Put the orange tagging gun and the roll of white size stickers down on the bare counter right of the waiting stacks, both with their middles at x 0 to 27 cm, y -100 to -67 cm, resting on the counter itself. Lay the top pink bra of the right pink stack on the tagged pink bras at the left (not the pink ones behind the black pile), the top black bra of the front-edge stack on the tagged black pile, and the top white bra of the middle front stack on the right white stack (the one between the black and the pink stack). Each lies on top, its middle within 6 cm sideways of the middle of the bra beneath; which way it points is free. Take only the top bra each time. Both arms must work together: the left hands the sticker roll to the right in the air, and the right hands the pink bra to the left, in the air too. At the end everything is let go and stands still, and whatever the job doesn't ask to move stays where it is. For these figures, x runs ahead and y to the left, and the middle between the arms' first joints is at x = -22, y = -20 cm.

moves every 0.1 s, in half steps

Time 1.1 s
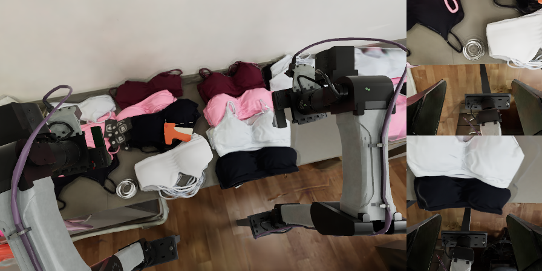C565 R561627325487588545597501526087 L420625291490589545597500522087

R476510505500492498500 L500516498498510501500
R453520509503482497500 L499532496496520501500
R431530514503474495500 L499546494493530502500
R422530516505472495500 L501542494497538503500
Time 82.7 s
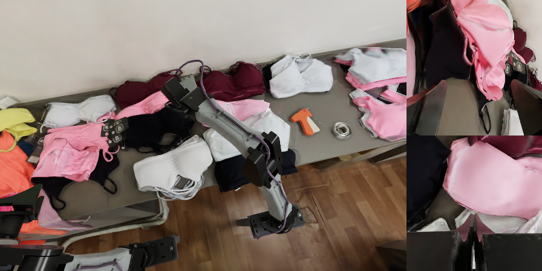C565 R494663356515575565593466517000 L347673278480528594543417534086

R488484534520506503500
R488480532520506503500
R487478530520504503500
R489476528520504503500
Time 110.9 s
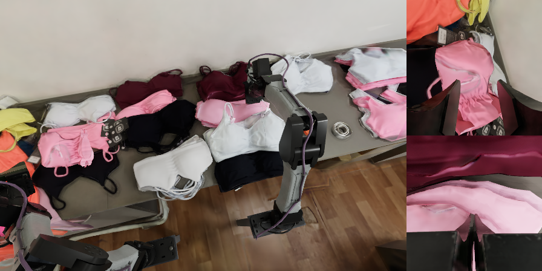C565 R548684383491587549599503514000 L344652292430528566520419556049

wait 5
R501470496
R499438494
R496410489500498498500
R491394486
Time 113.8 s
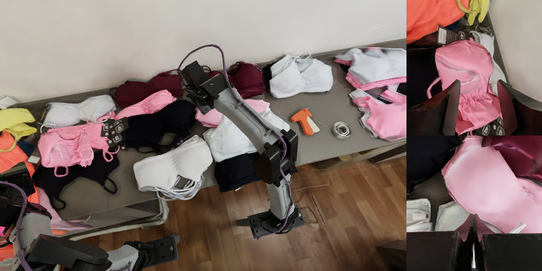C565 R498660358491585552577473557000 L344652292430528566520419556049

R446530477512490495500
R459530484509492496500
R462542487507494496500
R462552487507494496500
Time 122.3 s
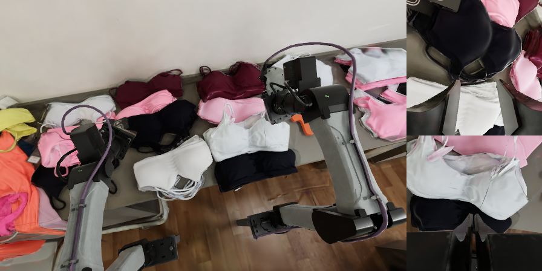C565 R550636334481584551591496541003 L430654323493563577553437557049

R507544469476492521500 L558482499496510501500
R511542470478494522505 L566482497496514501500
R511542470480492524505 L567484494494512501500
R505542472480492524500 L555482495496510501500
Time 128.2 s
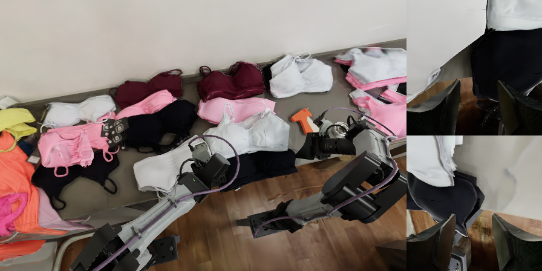C565 R595682316454582534589542521048 L508685295518584551590465525049

R503534521506496493500 L504526509501508496500
R503526521508496492500 L506520510501508494500
R501524521508496492500 L508516508501506494500
R500524518506496493500 L507518506501506496500
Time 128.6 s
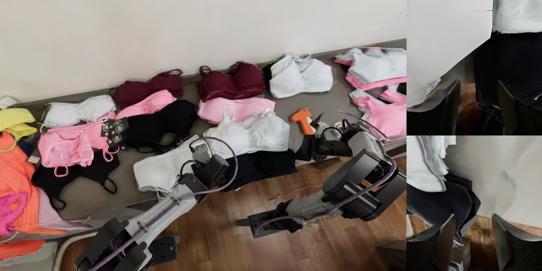C565 R595687317454582534589541521048 L508690296519584551591465524049

R500520516506496493500 L507518506501506496500
R500520516506496493500 L507516504501506496500
R500516516506494493500 L505512503501506496500
R500512516506494493500 L506508501499506498500
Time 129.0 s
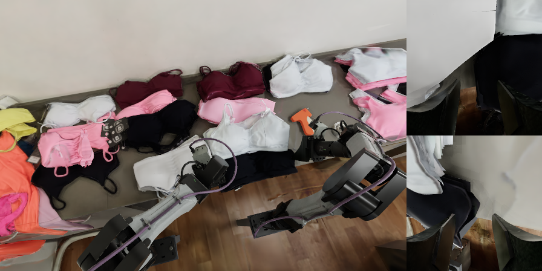C565 R595689317454582535589541520048 L508692296520583552590464523049

R500510516506494493500 L506506501499506498500
R500510516506494493500 L506506501499506498500
R500510516506494493500 L506504501499506498500
R498510516506494493484 L506504501499506498484
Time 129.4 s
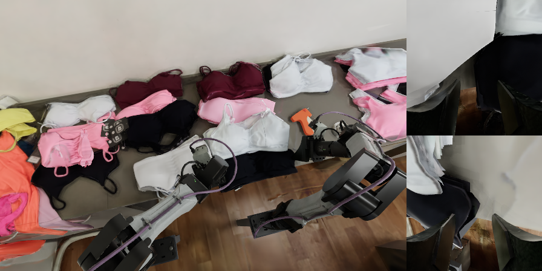C565 R595689317454582535589541520048 L508692296520583552591464523049

R497508514505494495484 L508504502499506498484
R497506512505496495473 L506504501498504500472
R505506514506496493482 L499508498497502503482
R509506514508496492472 L495508497497500505472
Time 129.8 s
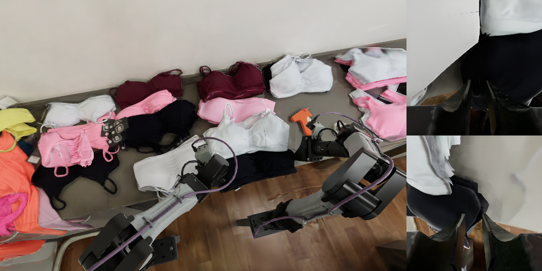C565 R592689316452581533588544520020 L511691297525582552590460520016

R509508513509496490478 L491510496496498507481
R509506513509496490482 L497508497497498505488
R505508512508496492488 L499504498499500504492
R505508512508494492488 L498504500499498504492
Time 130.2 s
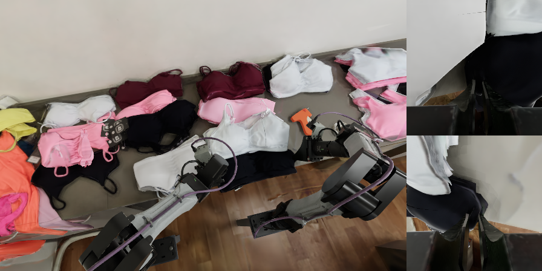C565 R593689317453582534588543520012 L510692297524583551590462521009

R505506512508494492488 L498504500499498504492
R505506512508494492490 L498504500
R505506512508494492490 L498504500
R505506512508494492490 L496504499
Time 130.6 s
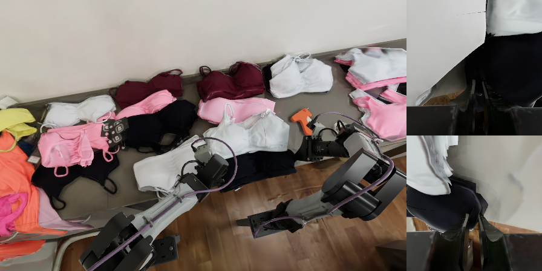C565 R593689317453582534588543519012 L510692297523583551590462521009

R505506512508494492490 L496504499
R505506512508494492490 L496504499
R505506512508494492490 L496504499
R510482494508494492490 L500478482
R514456475508494492490 L505452462
R517428465513494491490 L507424452
R518404459517494490490 L509398447501496502492
R515388464526496488490 L504378458504496501492
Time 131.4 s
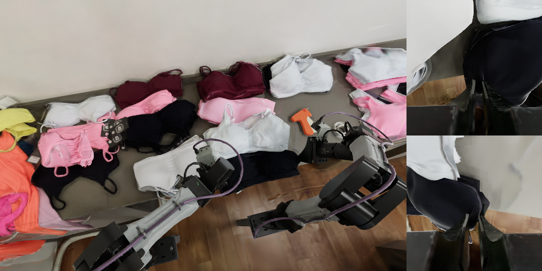C565 R594683313455581537589539522012 L512684293522582552591463521009

R509378478532496487490 L499374469506494501492
R503378488536498486490 L492378475505492503492
R505380495541498485490 L485386478507490506492
R506384499541498485490 L475394477506488508492
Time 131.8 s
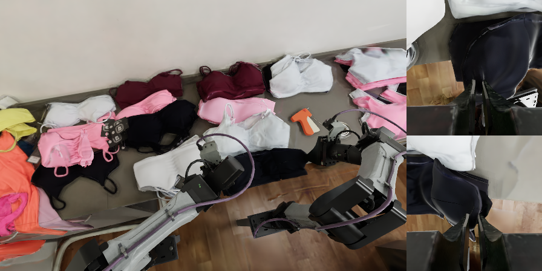C565 R595669310460578548591532525011 L516668291523580555590461519009

R506388501541498485490 L470396478508486508492
R501388504541498485490 L465394481508486508492
R499386506543498486490 L461394482508484508492
R478384513543498486490 L439396487510484509492
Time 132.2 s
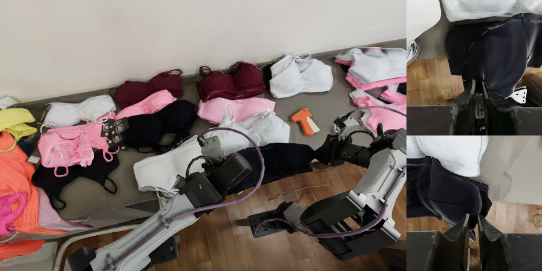C565 R594657310463572559593525528011 L517655291521578559590461520009

R460384521540498487490 L417398493510482509492
R446404528531498489490 L402420497509482506492
R441422533524498493490 L397436500509484506492
R446444534518498494490 L399456502507486506492
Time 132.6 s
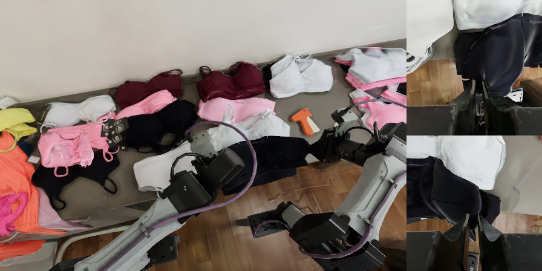C565 R584647312461566564592523532011 L508646292517577562589461523009

R459458535514502493490 L407468502507488506492
R465468533511502490490 L413480502504490507492
R470476532509504490490 L418484501504490507492
R472480530507506489490 L420482499505492505492
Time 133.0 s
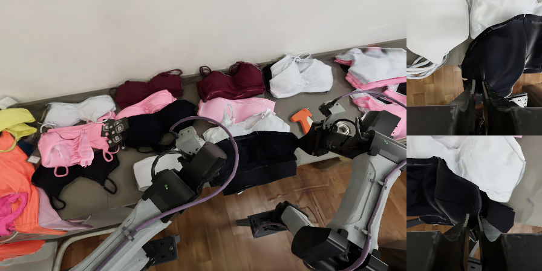C565 R574645316457566562590526535011 L499645295514576563589463525009

R475480529507508489490 L420480499505492503492
R474478531509508488490 L421478502506492501492
R474478531509508488490 L425476503508492502492
R472478530509508488490 L427478503508490502492
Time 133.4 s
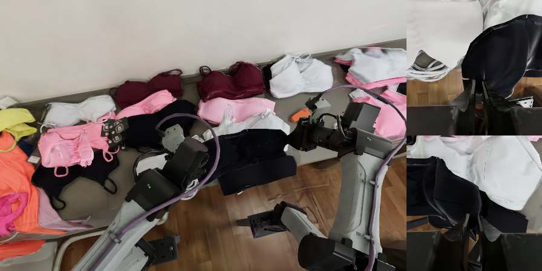C565 R566645319455567559589529535011 L490646296512577562589464527009

R474478533511508490490 L429476506510490502492
R471478534511508490490 L428474507510490500492
R471478534511508490490 L428474509512492501492
R466478537511508490490 L428472509512492501492
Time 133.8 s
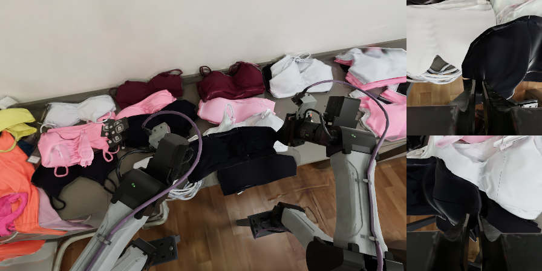C565 R558645321454568557588530536011 L482646297511578562589464530009

R466480539510508492490 L427470511514492501492
R465480545508508494490 L426468515516492502492
R462480546508508494490 L426470517516492502492
R460474548510508494490 L426468517516492502492
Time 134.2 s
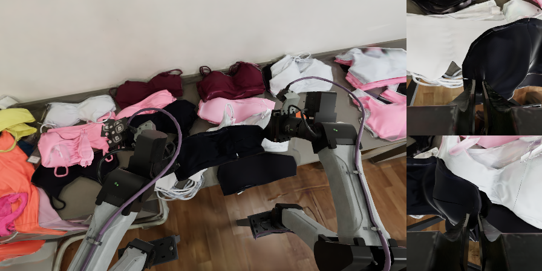C565 R547647325452571552587534535011 L470647300509578562588465533009

R457464549514508495490 L427466520518492502492
R456458553515506495490 L425464519520492503492
R454458553515506497490 L427464520520492503492
R452460554513506497490 L427464522520492503492
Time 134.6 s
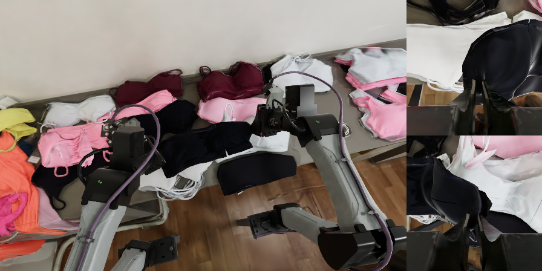C565 R536647329451572549587535535011 L460647302507578562586464535009

R451462552513506499490 L427464522520494503492
R446460553513506499490 L426464524520494503492
R444460552512506501490 L426466525519494505492
R439460557514504501490 L425468531519494505492
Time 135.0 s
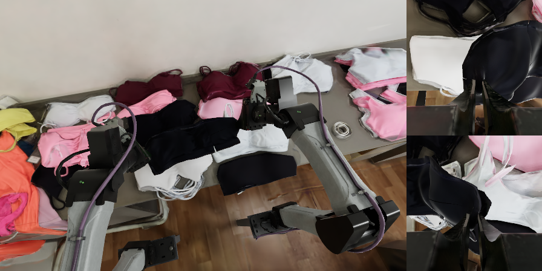C565 R525647334450573546586537535011 L448646304506576564585463537009

R436462563514504501490 L423470539519494507492
R456462553516506502490 L443468534519496507492
R457462558518506502490 L446462538521496507492
R452460563518506504490 L440458543523496508492
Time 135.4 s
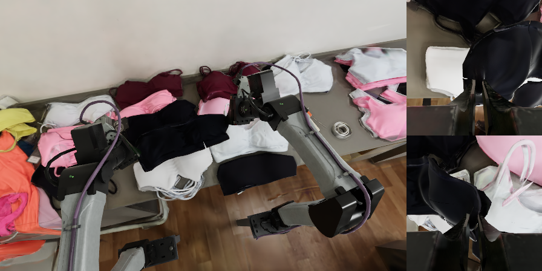C565 R516648338449574544585539535010 L439648308504576565584463539009

R456456562519506505490 L445458540521494507492
R451458568521506505490 L442458546523494508492
R450460572521506505490 L441454550524494510492
R459456566521506505490 L448452545522494509492
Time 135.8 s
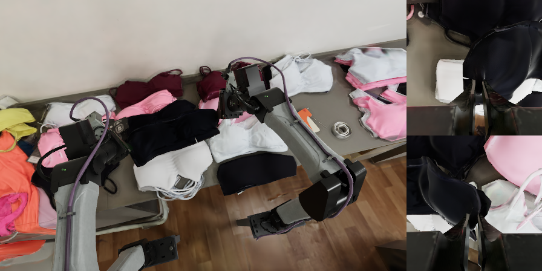C565 R507649345448573543585539536010 L431649312501575566583462541009

R454460573523506506490 L445454550522492509492
R453460577523506506490 L444456554524492510492
R460458571523506506490 L450456548522492509492
R457460576525506506490 L451456550524492510492
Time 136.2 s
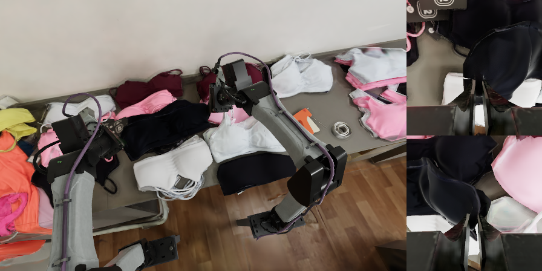C565 R500651351447572544584540537010 L425651317499573568583463542009

R456462580525506506490 L452454552524492510492
R464456574525506506490 L458450546524494510492
R459462575525504506491 L451458552522492509492
R459466579525506506491 L445462557522492509492
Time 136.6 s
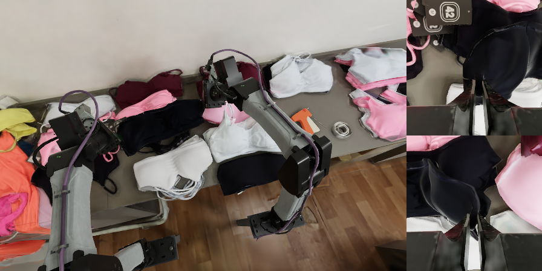C565 R493653359446570546584540538010 L420652323496571570582462543009

R453482585523504506491 L437482565520492509492
R451502583519502505491 L436500563517494508492
R471496563518502504491 L453490548517496506492
R484506550514502501491 L466498537513498505492
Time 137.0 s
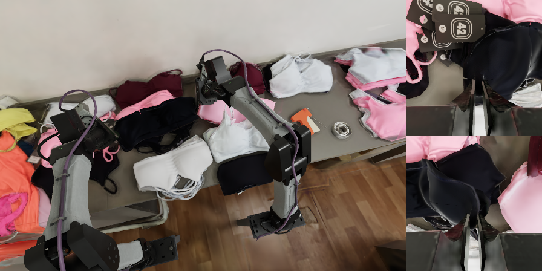C565 R487659365446570546583540539009 L413659329495572570581462545009

R490512541510500500491 L475508529509500504492
R491522537508498500491 L476520525507500504492
R494536534505496497491 L477536517502500500492
R499534529503496497491 L481538512500500500492
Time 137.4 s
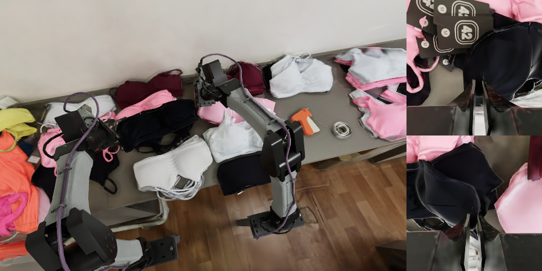C565 R486667368447572544584539537009 L411667331497573568581462544009

R499530522503494497491 L489530512502502500492
R499534520503492497491 L495524511502504500492
R498528518503492497491 L498512508
R496526516503490497491 L501508506502504499492
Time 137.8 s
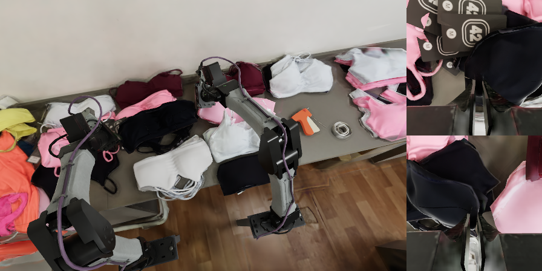C565 R486672369448574542585540536009 L410673331498575566581463545009

R496524516503490497491 L501506504
R495522513505490497491 L501508504503506497492
R495520513505490495491 L501510504500506498492
R495520511505488495491 L501512502
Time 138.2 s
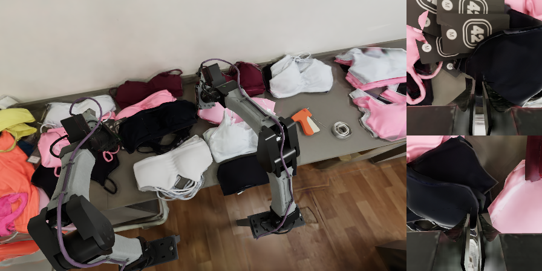C565 R486675369448575540585540535009 L410675332500575566581462544009

R495522511503488495491 L503514503499504498492
R498518510505488495491 L504516501
R500504508507488496491 L504514501
R501496506507488496491 L502512499
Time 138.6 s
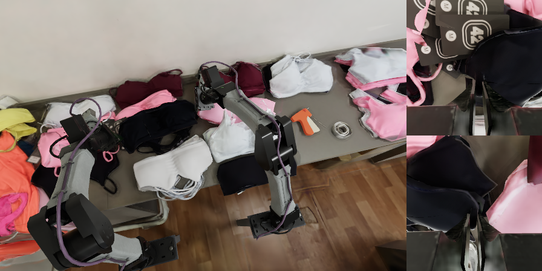C565 R486679370448576539585541534009 L410676332501575567582461542009

R501496506507488496491 L500512498
R501494506509488496491 L502512499
R501494506509488496491 L502512499
R501494506509488496491 L502510499
R501494506509488496491 L500510498
R502496507507490496491 L500510498
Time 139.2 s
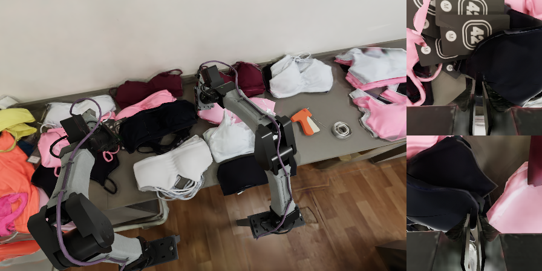C565 R486678370447576539584540536009 L410676332501575567582461542009

R503498505505492495491 L500508498
R504500501503494495491 L500508498
R506502499503496497491 L500506498
R506504499 L500506498
